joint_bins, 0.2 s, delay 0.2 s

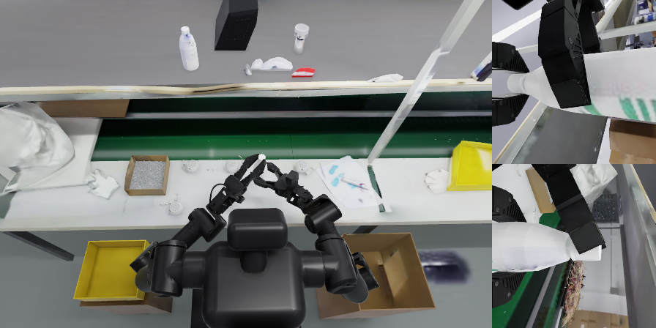R joints 9 -30 7 -136 -27 35 21, 460 -48 204, 65 73 -20, 74 -67 0, 60. L joints -9 31 -39 -121 -154 10 -1, 444 -55 309, 58 -69 42, 77 64 0, 27. Camera -160 42 1263, 52 -3 -85, -3 -100 2

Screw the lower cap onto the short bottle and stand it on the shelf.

122 122 126 137 123 123 146 46 124 132 130 132 141 130 143 0
